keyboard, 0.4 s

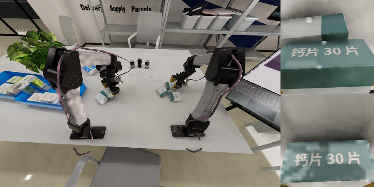R 288 515 463, -49 87 -3, 2 -3 -100, 64. L -227 484 366, -24 93 -27, 73 -1 -68, 94. Camera 547, 1 82 58, 100 -1 0

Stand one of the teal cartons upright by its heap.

R> d1 r1 x7
